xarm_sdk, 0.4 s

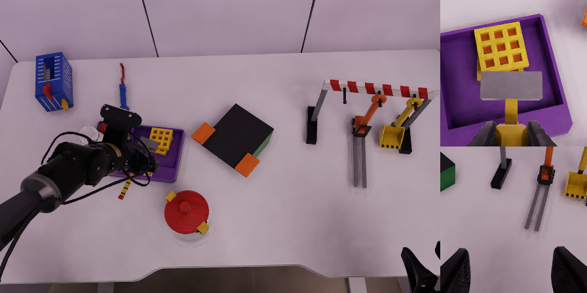R 97 -284 259, 86 13 -50, 13 -99 -3, 46. L 337 195 130, 48 -18 -86, -36 -93 0, 16. Camera -6 7 850, 44 2 -90, -1 -100 -3
right.set_servo_cartesian([96.9, -284.1, 259.3, -176.0, -59.9, 4.0])
right.set_gripper_position(391)
left.set_servo_cartesian([336.9, 194.9, 130.1, -179.9, -30.9, -21.0])
left.set_gripper_position(135)

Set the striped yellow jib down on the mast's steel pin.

right.set_servo_cartesian([96.9, -284.0, 259.2, -176.0, -59.9, 4.0])
right.set_gripper_position(394)
left.set_servo_cartesian([336.5, 195.6, 128.3, -179.6, -30.2, -21.6])
left.set_gripper_position(323)
